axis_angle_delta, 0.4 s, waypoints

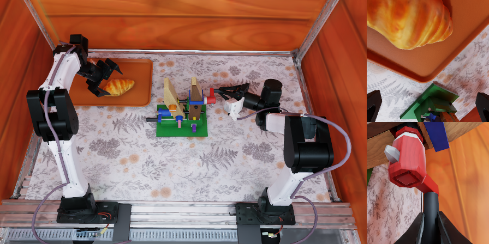R 419 -160 162, 49 85 -17, 35 -1 94, 14. L 478 262 122, 23 -49 -84, 69 -53 50, 90. Camera -146 5 957, 48 -2 -88, 0 -100 3

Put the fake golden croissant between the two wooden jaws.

right position: 0.0 0.0 0.0; rotation: -0.18 0.90 -0.39 0.7; gripper: 0.0
left position: 0.5 2.5 -0.9; rotation: -0.04 0.56 0.82 25.3; gripper: 9.1
